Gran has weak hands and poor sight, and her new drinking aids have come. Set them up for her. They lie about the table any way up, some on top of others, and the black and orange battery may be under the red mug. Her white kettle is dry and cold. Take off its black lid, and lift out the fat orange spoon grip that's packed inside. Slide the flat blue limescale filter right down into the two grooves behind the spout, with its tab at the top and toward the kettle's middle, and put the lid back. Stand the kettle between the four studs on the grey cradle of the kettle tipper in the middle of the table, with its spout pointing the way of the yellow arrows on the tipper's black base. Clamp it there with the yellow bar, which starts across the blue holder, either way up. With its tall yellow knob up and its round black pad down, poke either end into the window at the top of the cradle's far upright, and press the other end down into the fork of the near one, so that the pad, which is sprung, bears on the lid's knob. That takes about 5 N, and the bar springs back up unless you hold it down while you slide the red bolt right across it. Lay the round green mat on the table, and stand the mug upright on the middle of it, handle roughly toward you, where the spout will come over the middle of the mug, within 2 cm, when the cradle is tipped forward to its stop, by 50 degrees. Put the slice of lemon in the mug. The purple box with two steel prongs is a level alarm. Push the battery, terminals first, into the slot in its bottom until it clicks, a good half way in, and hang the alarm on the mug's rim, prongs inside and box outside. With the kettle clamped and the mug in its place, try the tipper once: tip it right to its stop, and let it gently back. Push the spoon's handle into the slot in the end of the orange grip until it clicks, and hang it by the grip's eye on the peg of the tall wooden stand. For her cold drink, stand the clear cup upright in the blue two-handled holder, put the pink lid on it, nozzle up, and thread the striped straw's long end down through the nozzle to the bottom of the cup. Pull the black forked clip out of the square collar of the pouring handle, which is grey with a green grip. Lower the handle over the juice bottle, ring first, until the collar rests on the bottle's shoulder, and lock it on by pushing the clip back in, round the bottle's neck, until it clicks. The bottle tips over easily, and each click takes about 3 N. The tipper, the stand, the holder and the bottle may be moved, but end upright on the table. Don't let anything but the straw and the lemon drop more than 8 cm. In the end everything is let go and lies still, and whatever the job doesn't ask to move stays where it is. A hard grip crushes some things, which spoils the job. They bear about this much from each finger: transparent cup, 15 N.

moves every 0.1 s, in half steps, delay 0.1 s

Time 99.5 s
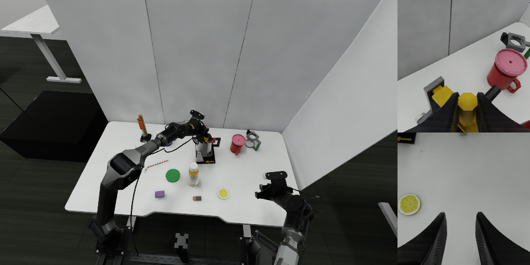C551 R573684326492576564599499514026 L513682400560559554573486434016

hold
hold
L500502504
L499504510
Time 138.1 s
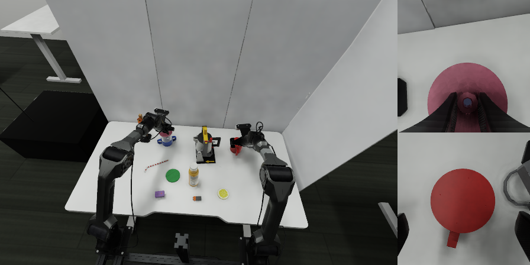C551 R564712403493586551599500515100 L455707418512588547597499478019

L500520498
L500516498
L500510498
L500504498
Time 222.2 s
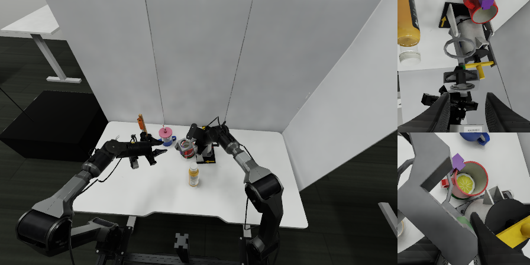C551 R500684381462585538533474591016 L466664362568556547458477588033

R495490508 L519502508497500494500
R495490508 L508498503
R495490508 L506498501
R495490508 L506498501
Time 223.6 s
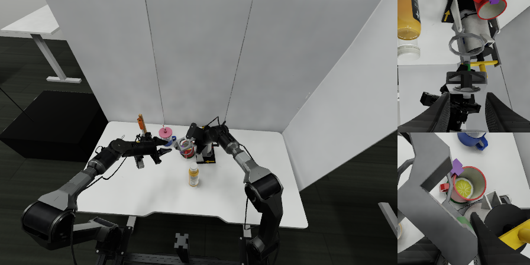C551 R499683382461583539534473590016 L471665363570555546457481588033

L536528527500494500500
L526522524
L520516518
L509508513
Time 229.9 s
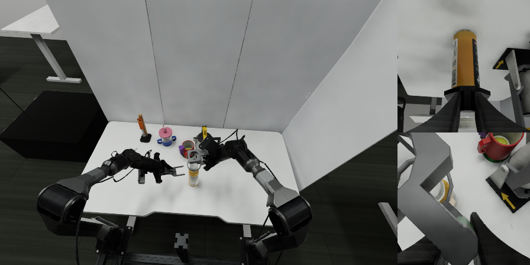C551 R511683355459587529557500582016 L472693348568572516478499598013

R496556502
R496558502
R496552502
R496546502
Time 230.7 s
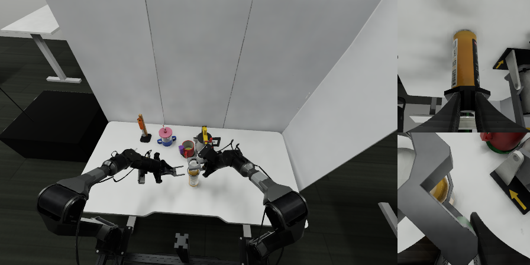C551 R511698356459586529557499582016 L472693348568572516478499598013

R500506500
R500504500
R500504500
R500504500
R500504500
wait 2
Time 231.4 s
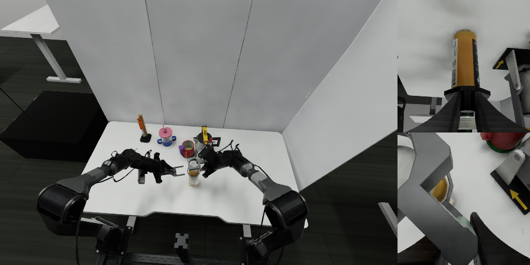C551 R511698356459586529557499582016 L472693348568572516478499598013

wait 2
R500516500
R500532500
R500544502
R500550502
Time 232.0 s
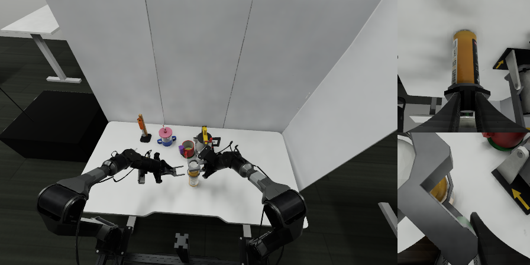C551 R511701356459586529557500582016 L472693348568572516478499598013

R500544502
R500538502
R500528502
R500522502
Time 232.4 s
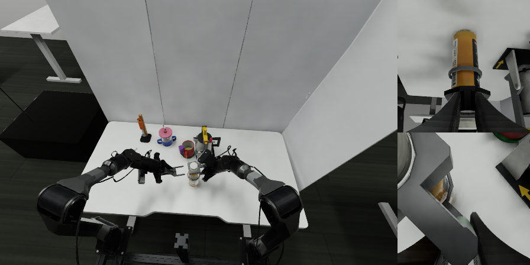C551 R511709355459587528557500582016 L472693348568572516478499598013

R500512500
R500506500
hold
hold
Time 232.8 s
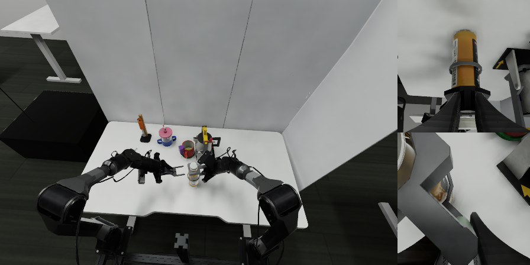C551 R511711356459586529557500582016 L472693348568572516478499598013

L508500501
L516500503500502498490
L520500504
L522500504
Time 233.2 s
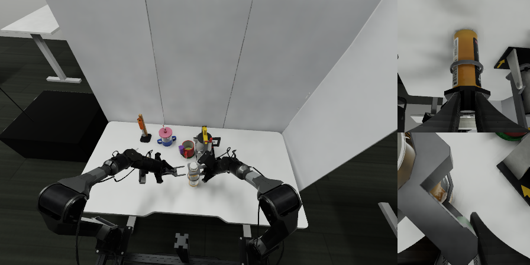C551 R511711356459586529557500582016 L474694348568572515479499598013

L516498505
L510498503
L504498504
L502498502
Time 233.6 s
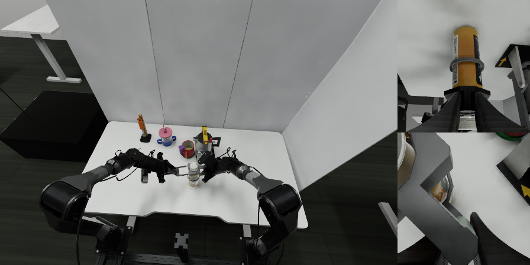C551 R511711356459586529557500582016 L476694348568572515480498598013

L508498503
L512498503
L514498503
L516498503
L516498505
L516498505
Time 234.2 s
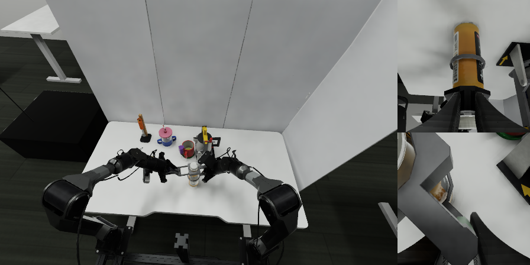C551 R511711356459586529557500582016 L478693349568572515480499598013

L510500503
L506500501
hold
hold
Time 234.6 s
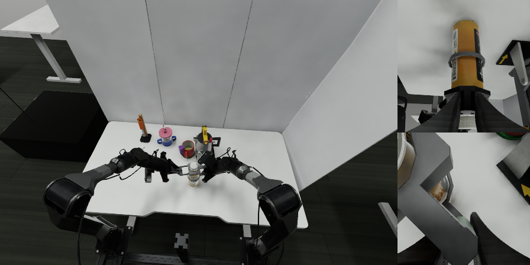C551 R511711356459586529557500582016 L479694349568572515480499598013

hold
L512498501
L522498504
L531498505
L531500505
L531500505
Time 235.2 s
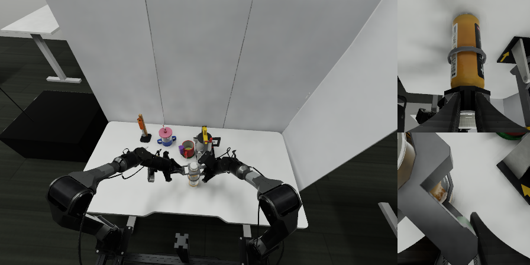C551 R511711356459586529557500582016 L483693350568572515480499598013

L531498505
L527498506
L522498504
L518498504
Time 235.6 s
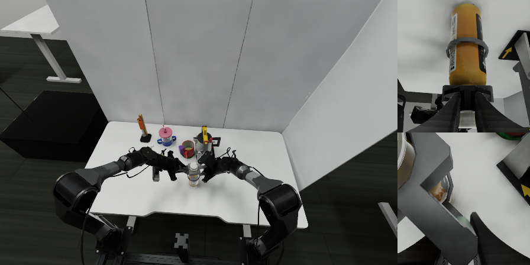C551 R511711356459586529557500582016 L488694351568572515479500598013

L522498502
L514498501
L510500499
R496498498 L508500497
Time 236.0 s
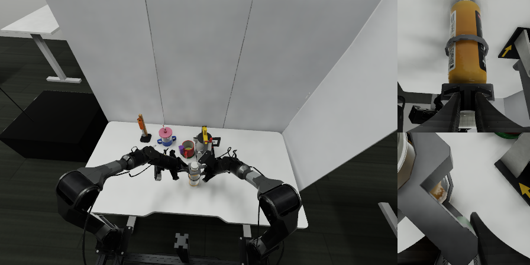C551 R512711356459586529558500582016 L490693352568572515479499598013

R496498498 L508500497
R496498498 L508500497
R496498498 L508500497
R496498498 L508500497
R496498498 L508500497
R496498498 L508498497
L506500497
R496498498 L506500497
L506500497
L506500497
L506500497
L506500497
L506500497
L506500497
L502500496
L495500494
L495500494500502500514
L498500496500502500514
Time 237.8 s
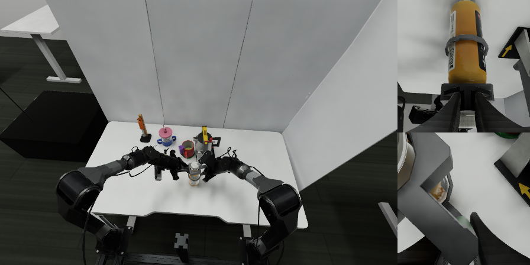C551 R512711356459587529557499582016 L490694352568572515480499598014

L498500496500500498510
R510502505 L496500498
R513502507 L494502499
R512502505 L492502499
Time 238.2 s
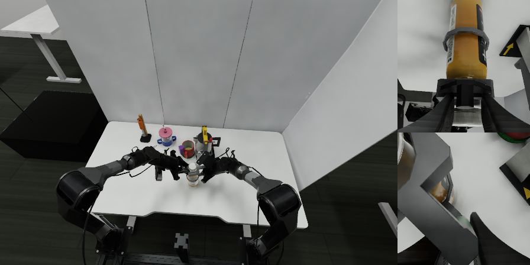C551 R510711355458586529555499583016 L491693351569571515479500598025

R510502503 L492504499
R506502501 L492502499
R504502502 L494502499
R504502502 L496500498
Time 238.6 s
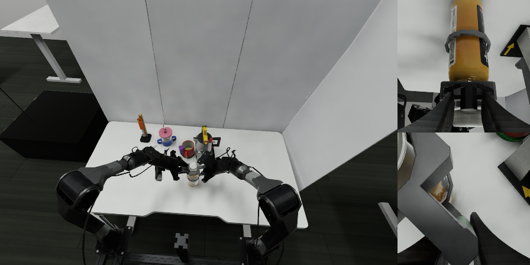C551 R510711355458586529556500583016 L491693351569571514480499598025

R504502502 L496500498
hold
hold
hold
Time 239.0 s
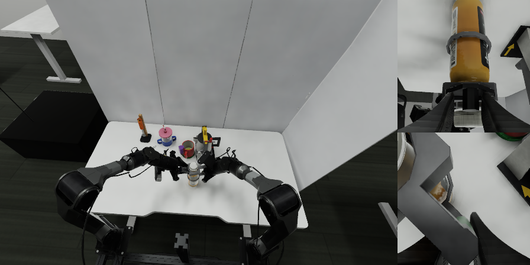C551 R511711356459586529556500583016 L490693351569571515480499598025

hold
R500500500500500500514
R500500500500500500512
R500500500500500500509
hold
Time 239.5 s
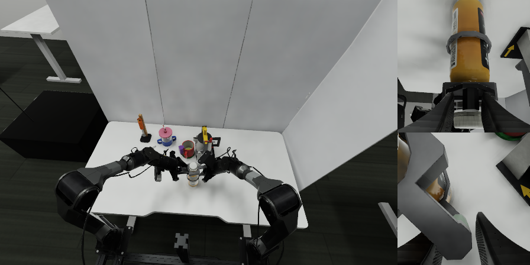C551 R511711356459586529557500582026 L490694351568571514480500598025

hold
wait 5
R509482493500500498511 L486482497
R519462486500500498511 L469466495
R546432478500504500506 L436448498510506503500
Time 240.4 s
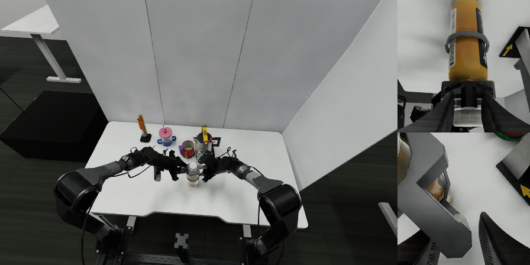C551 R511710355459586529557500582034 L489692351568571516480498598025

R570412474500506500500 L409440498519514506500
R602416475500518502500 L388450506542528516500
R622430475500528504500 L378466509560540525500
R634448470501536506500 L378482509571548534500
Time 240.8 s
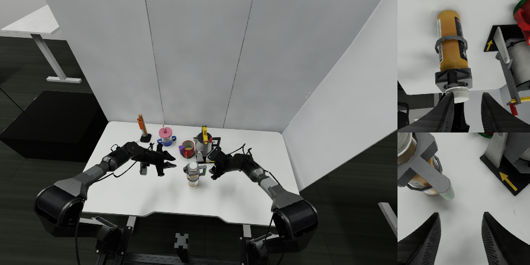C551 R523696353459585534563499578037 L473682353567571522487481597025

R637458462501540506500 L382492506576552538500
R632466448503544506500 L390496500574552544500
R629468441505546508500 L393498495570554548500
R620476427507548507500 L399500489567554552500
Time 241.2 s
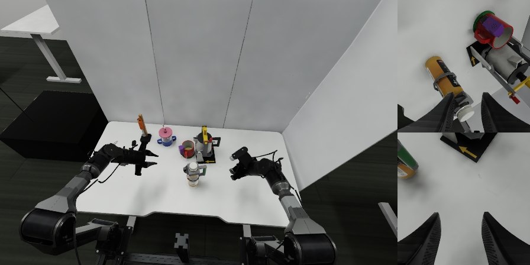C551 R547688348467583546581500559037 L453679354559572537520443580025

R613480416507550507500 L402502484565554557500
R593488414506550505500 L408506476559554561500
R577494413508548503500 L411506472556554563500
R554500429506540503500 L417508467550556568500
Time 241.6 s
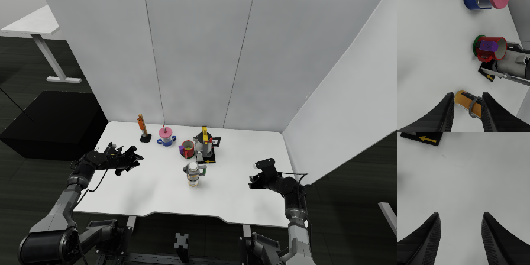C551 R567684335481579559595500531037 L436679351548573549559432544025

R535504443506530501500 L423510465546556570500
R515504467502516502500 L428514460540556573500
R502504482 L432516458537556575500
R495502492 L442516459530552570500
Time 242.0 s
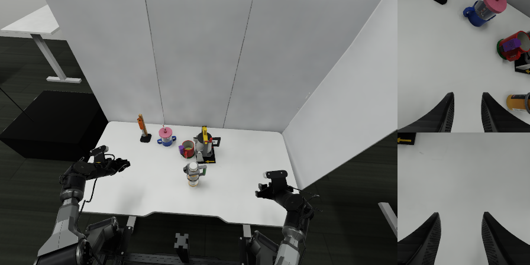C551 R574683326492576565599498514038 L422681345533575557590456505025

R495504494 L452514460524548564500
R494504497 L467514467516538551500
R494504497 L476512474510530541500
R496502496 L488510483504518524500
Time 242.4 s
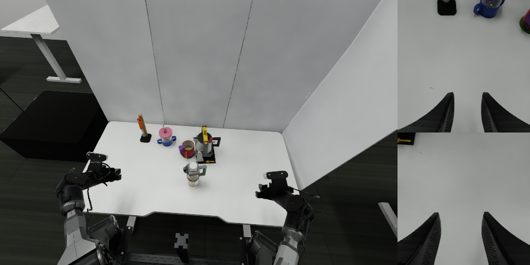C551 R574683326492576565599499513038 L413683339520576561597492478025

R496502498 L497506490501510510500
L504504496
L506504497
L506504497
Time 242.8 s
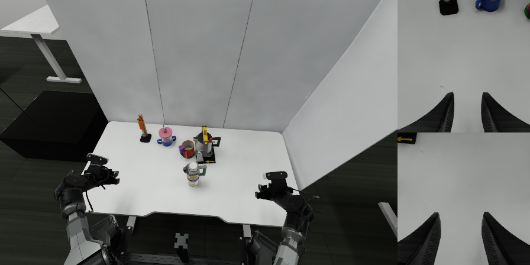C551 R573684326492576564599499514038 L411684338517577562596500473025

L506504497
L506504497
L504502500
hold
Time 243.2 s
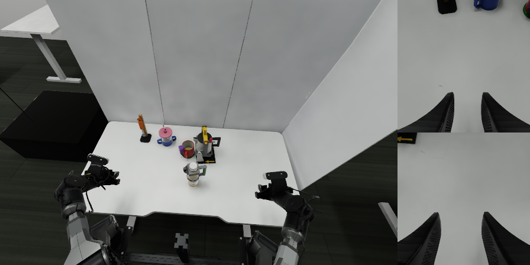C551 R573684326492576564599499514038 L412685338518577561596499472025

hold
hold
hold
hold
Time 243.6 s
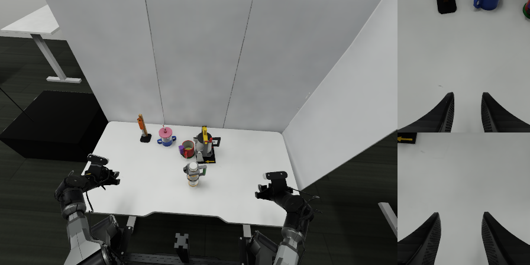C551 R573684326492576564599499514038 L412685338518577561596499472025

hold
hold
hold
hold
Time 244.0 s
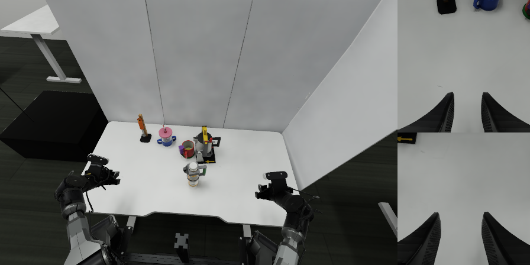C551 R573684326492576564599499514038 L412685338518577561596499472025

hold
hold
hold
hold
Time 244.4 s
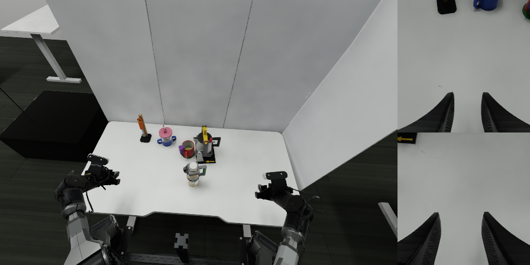C551 R573684326492576564599499514038 L412685338518577561596499472025

done
